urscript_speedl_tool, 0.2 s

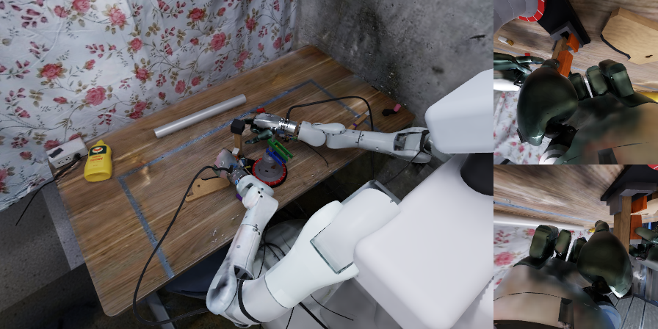R -14 913 802, -82 49 -29, 54 51 -67, 42, tips 40 -131 245, 41 -184 245, 37 -138 147, 59 -137 142, 72 -143 123. L -43 912 708, 25 71 66, -93 0 35, 18, tips -30 157 229, -30 186 228, -9 153 138, 12 156 132, 27 165 118. Camera 1002, 0 81 59, 100 0 0

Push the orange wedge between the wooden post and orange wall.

speedl(in_tool([0.000, 0.000, 0.000, 0.00, 0.00, 0.00]), a=5) # right
rq_move(137) # right
set_thumb([0.000, 0.000, 0.000]) # right
set_index([0.000, 0.000, 0.000]) # right
set_middle([0.000, 0.000, 0.000]) # right
set_ring([0.000, 0.000, 0.000]) # right
set_little([0.000, 0.000, 0.000]) # right
speedl(in_tool([0.007, 0.001, 0.006, 0.00, 0.00, 0.00]), a=5) # left
rq_move(255) # left
set_thumb([0.000, 0.000, 0.000]) # left
set_index([0.000, 0.000, 0.000]) # left
set_middle([0.000, 0.000, 0.000]) # left
set_ring([0.000, 0.000, 0.000]) # left
set_little([0.000, 0.000, 0.000]) # left
